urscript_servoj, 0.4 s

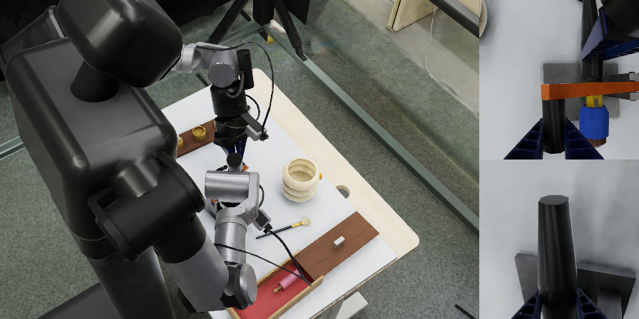R joints -18 -22 48 -99 -18 66 43, 279 -22 55, 24 22 -95, -95 -15 -28, 29. L joints -42 34 -43 -79 71 73 133, 338 59 122, -13 -46 -88, -97 -14 21, 18. Camera -134 -641 1369, 32 47 -83, 83 -56 0
servoj([-0.3168, -0.3834, 0.8357, -1.7351, -0.3192, 1.1599, 0.7460]) # right
rq_move(184) # right
servoj([-0.7352, 0.5895, -0.7466, -1.3844, 1.2400, 1.2768, 2.3232]) # left
rq_move(210) # left

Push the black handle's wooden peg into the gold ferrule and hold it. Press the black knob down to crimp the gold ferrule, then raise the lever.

servoj([-0.3164, -0.4061, 0.8195, -1.8129, -0.3328, 1.2228, 0.7596]) # right
rq_move(255) # right
servoj([-0.7360, 0.6546, -0.7049, -1.5661, 1.3555, 1.4304, 2.1701]) # left
rq_move(255) # left
